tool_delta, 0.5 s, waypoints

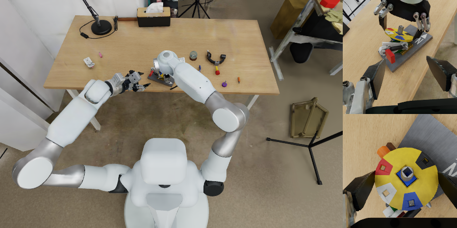R -33 827 735, -8 83 56, 22 56 -80, 86. L -127 765 626, 58 50 65, 54 36 -76, 61. Camera 877, 1 88 48, 100 -1 0

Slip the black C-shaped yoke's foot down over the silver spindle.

R500500489500499499513 L501500501500500500499
